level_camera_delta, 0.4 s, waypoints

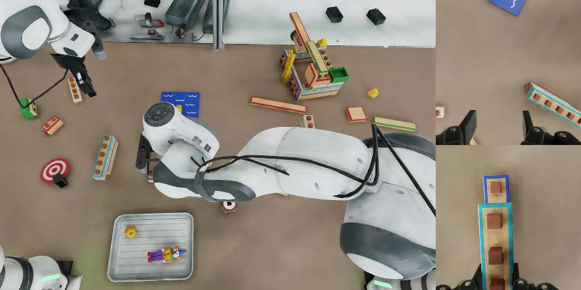R -125 837 328, -1 100 2, 1 -2 100, 32. L -391 657 535, 0 100 0, 45 0 -89, 54. Camera 904, 0 89 45, 100 -1 0

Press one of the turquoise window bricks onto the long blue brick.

R498500500500498501468 L500501501500500500499
